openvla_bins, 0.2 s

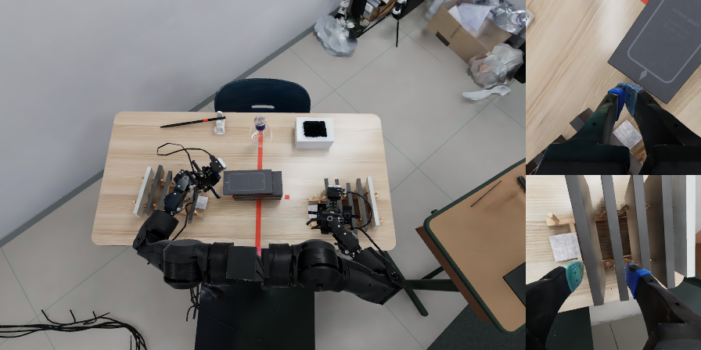R 259 121 1081, 30 -10 95, 95 5 -30, 43. L -168 8 1149, 40 -8 91, 59 78 -19, 0. Camera 1210, -1 -33 -94

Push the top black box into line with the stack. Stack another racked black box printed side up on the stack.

130 133 126 126 131 133 118 130 128 128 123 130 125 0
